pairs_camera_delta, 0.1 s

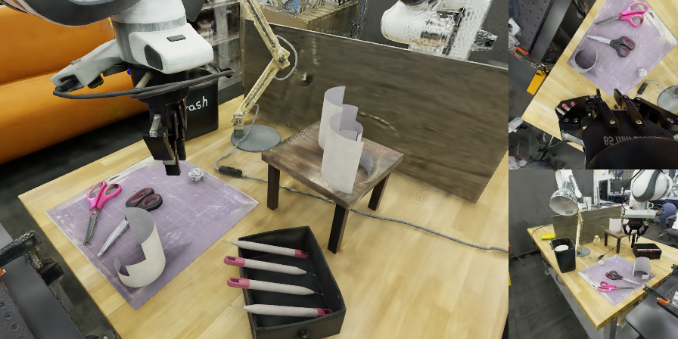R -129 -15 503, -1 80 60, 4 -60 80, 36. Camera 486, -1 -79 -61

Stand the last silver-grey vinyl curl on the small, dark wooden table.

position x=-64 y=+33 z=+7 rotation rx=+0.0 ry=+10.8 rz=+6.8 grip=-1
